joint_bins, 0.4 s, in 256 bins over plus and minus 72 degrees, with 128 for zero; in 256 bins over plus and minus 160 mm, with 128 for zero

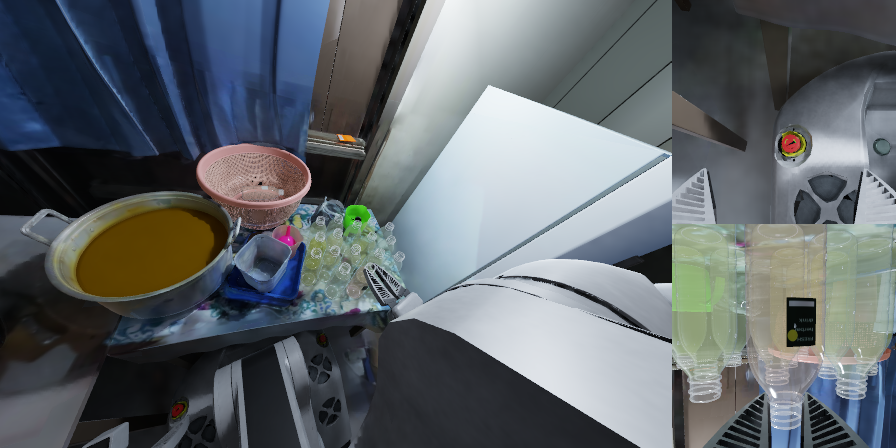R joints -127 -15 15 -104 -145 -58 -29, 209 -342 177, 99 17 -1, -17 99 -1, 26. L joints 120 0 -4 -139 -1 49 -4, 102 253 -122, 35 0 -94, 0 -100 0, 119. Base. Head -30 50. Camera 47 -8 649, 54 -46 -70, -42 -87 24

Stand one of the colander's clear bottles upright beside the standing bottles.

130 129 128 130 128 128 126 87 128 128 128 128 128 128 128 253 128 128 128 128 128
